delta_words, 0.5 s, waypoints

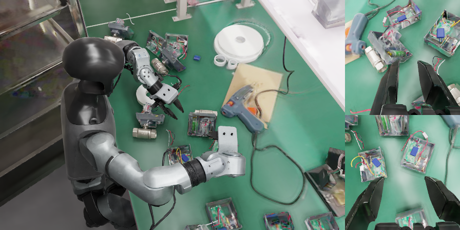R 128 839 448, -7 82 57, 99 11 -4, 59. L 14 871 624, 62 68 -39, -69 23 -69, 25. Camera 972, 0 82 58, 100 0 0

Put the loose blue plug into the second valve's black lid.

R left 1 down 1 tipaway 0 open 1 L up 14 away 29 tipaway 4 ccw 2 tipright 4 close 1
